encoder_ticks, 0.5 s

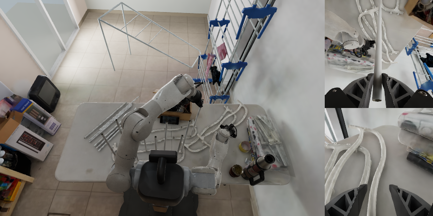R joints -76 -69 104 -72 31 30 -27, 518 -553 75, 62 -56 -55, -67 -74 0, 36. L joints 122 105 -128 -57 43 -45 42, 452 -220 516, 22 -54 -81, 93 38 -1, 12. Camera -193 -2 1379, 56 2 -83, 6 -100 1
1178,1265,3231,1226,2395,2394,1738,36,3441,3240,587,1401,2536,1537,2523,12

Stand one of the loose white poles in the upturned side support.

1178,1265,3231,1226,2395,2394,1738,36,3443,3237,587,1382,2526,1551,2507,0
